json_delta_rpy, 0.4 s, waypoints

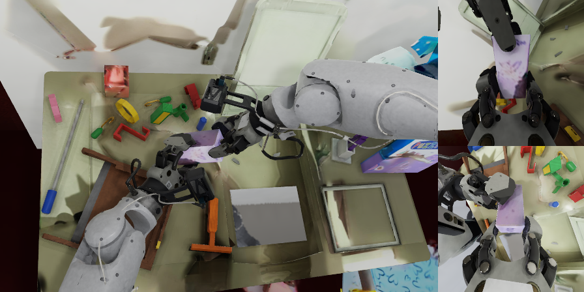R 437 -6 159, -6 56 -83, 87 -38 -32, 53. L 441 40 120, 77 -64 -10, -49 -47 -74, 55. Camera 157 193 866, 35 -26 -90, -10 -97 24

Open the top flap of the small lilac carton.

{"right": {"position": {"x": -0.8, "y": 1.0, "z": -0.1}, "rotation": {"roll": 0.1, "pitch": 0.0, "yaw": 0.0}, "grip": 0.56}, "left": {"position": {"x": -0.4, "y": -0.1, "z": 0.9}, "rotation": {"roll": 0.0, "pitch": 0.0, "yaw": -0.1}, "grip": 0.12}}
